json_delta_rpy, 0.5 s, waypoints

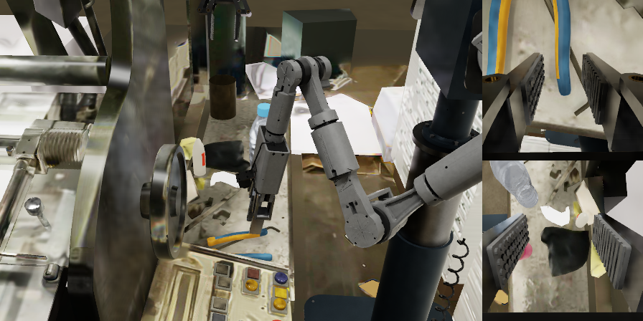R 483 -55 333, 2 47 -88, 100 -5 0, 49. L 396 253 50, 16 3 -99, 18 -98 0, 29. Camera 381 1021 699, 5 -84 -55, -100 -6 0

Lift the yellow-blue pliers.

{"right": {"position": {"x": -0.1, "y": -1.1, "z": -2.8}, "rotation": {"roll": 0.0, "pitch": -0.2, "yaw": 0.0}, "grip": 0.65}, "left": {"position": {"x": 0.9, "y": 0.9, "z": -27.2}, "rotation": {"roll": 0.1, "pitch": 0.0, "yaw": 0.5}, "grip": 0.37}}
